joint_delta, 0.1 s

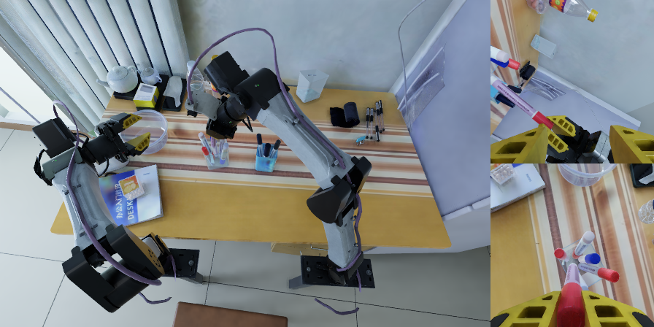R joints 47 119 133 -74 -10 -31, 311 116 264, 21 48 -85, 97 -19 13, 13. L joints 41 66 55 -38 76 -71, 286 296 285, 75 -63 -18, 43 27 86, 43. Camera -91 18 826, 47 1 -88, 5 -100 1

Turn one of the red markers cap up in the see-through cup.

R492527488519500501495 L500500500500500500501
